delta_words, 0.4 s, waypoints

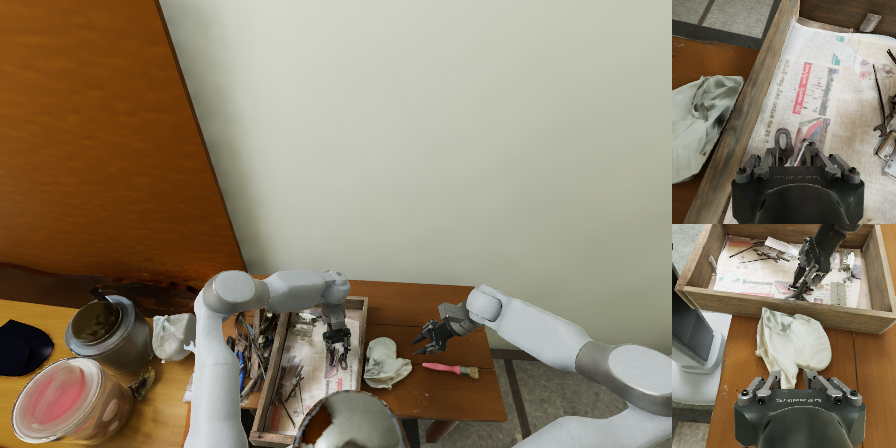R 249 1045 437, -49 87 -1, -1 0 100, 30. L 13 1164 452, 9 93 -37, -98 2 -19, 36. Camera 1200, 0 74 68, 100 0 0

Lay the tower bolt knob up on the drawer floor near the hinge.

R right 0 tipaway 0 open 1 L left 90 up 30 near 33 tipaway 18 cw 17 tipleft 2 open 1
